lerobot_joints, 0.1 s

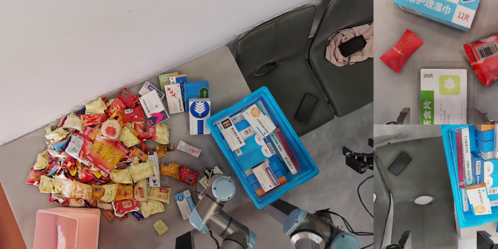R joints 46 -128 110 -94 -69 -40, 374 -349 421, 49 1 -87, -1 100 1, 80. L joints 39 -87 130 -133 -90 14, 356 71 51, -1 0 -100, 91 42 0, 76. Camera 498 158 1248, 10 -4 -99, -29 -96 1
{"right_j1.pos": 45.6, "right_j2.pos": -127.6, "right_j3.pos": 110.2, "right_j4.pos": -94.2, "right_j5.pos": -69.3, "right_j6.pos": -40.4, "right_grip.pos": 91, "left_j1.pos": 38.7, "left_j2.pos": -87.3, "left_j3.pos": 130.4, "left_j4.pos": -132.9, "left_j5.pos": -90.3, "left_j6.pos": 14.0, "left_grip.pos": 87}

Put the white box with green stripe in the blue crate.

{"right_j1.pos": 45.6, "right_j2.pos": -127.6, "right_j3.pos": 110.2, "right_j4.pos": -94.2, "right_j5.pos": -69.3, "right_j6.pos": -40.4, "right_grip.pos": 92, "left_j1.pos": 38.9, "left_j2.pos": -87.0, "left_j3.pos": 130.6, "left_j4.pos": -133.4, "left_j5.pos": -90.2, "left_j6.pos": 14.1, "left_grip.pos": 86}
